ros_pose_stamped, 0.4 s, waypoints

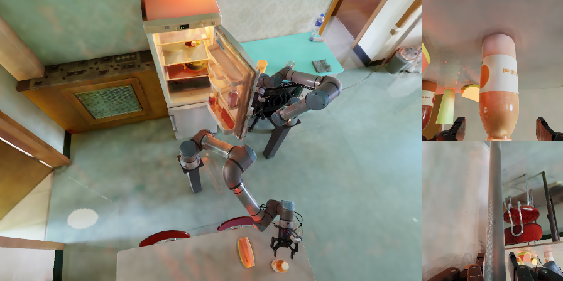R 68 -91 179, -59 64 -50, -74 -67 1, 33. L -844 214 142, -78 50 -37, -54 -84 0, 88. Camera -668 588 1579, 42 -20 -88, -43 -90 0
right_pose: {position: {x: 0.0684, y: -0.0908, z: 0.1790}, orientation: {x: -0.792, y: 0.351, z: 0.458, w: 0.199}}
right_gripper: {position: 0.0333}
left_pose: {position: {x: -0.8442, y: 0.2137, z: 0.1420}, orientation: {x: -0.795, y: 0.232, z: 0.538, w: 0.155}}
left_gripper: {position: 0.0876}

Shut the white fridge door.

right_pose: {position: {x: 0.0684, y: -0.0908, z: 0.1790}, orientation: {x: -0.793, y: 0.350, z: 0.457, w: 0.199}}
right_gripper: {position: 0.0335}
left_pose: {position: {x: -0.7803, y: 0.1745, z: 0.2125}, orientation: {x: -0.795, y: 0.232, z: 0.538, w: 0.155}}
